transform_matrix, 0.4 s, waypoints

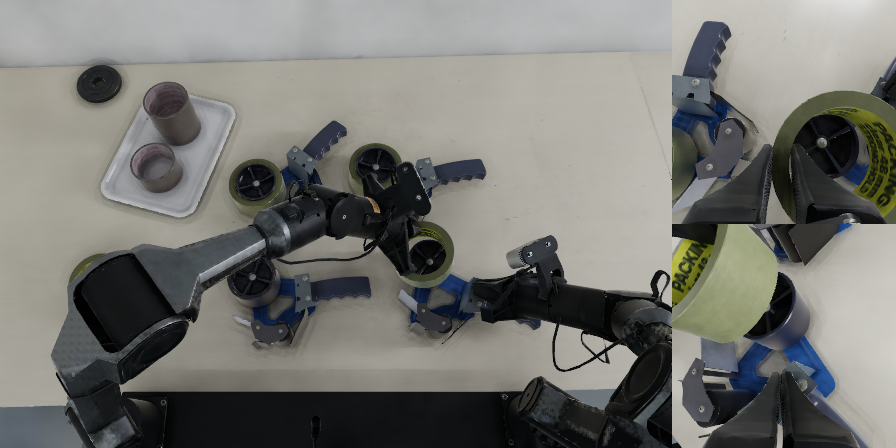R 194 -243 82, 36 59 -73, 44 -79 -43, 2. L 286 -130 122, 19 -60 -77, -95 -31 0, 14. Camera -4 -14 850, 38 1 -93, -2 -100 -1
right matrix: 0.825 0.435 0.360 0.194 0.162 -0.793 0.587 -0.243 0.541 -0.425 -0.725 0.082; gripper: 0.002
left matrix: 0.238 -0.952 0.194 0.286 -0.738 -0.307 -0.602 -0.130 0.632 0.000 -0.775 0.122; gripper: 0.014

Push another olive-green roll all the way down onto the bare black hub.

right matrix: 0.842 0.416 0.345 0.189 0.165 -0.806 0.569 -0.244 0.514 -0.422 -0.747 0.073
left matrix: 0.234 -0.950 0.207 0.287 -0.733 -0.312 -0.604 -0.134 0.639 -0.010 -0.769 0.112; gripper: 0.000
